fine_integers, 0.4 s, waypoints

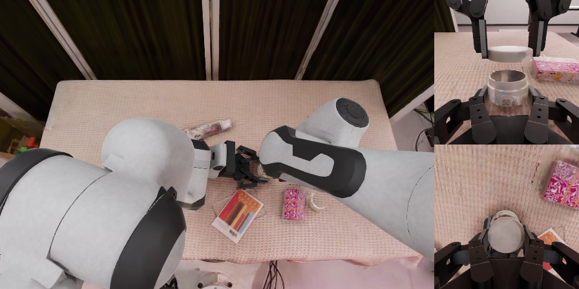R 470 -156 90, 0 25 -97, -98 -18 -5, 48. L 473 -136 25, 1 -94 -34, -100 -1 0, 50. Camera 212 0 838, 39 1 -92, 4 -100 0
47045,-15616,8955,-22666,18707,2326,4843,47259,-13586,2490,14738,-14509,10269,4964

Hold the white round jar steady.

47046,-15613,8956,-22656,18714,2330,830,47212,-13383,1986,14735,-14493,10276,8243
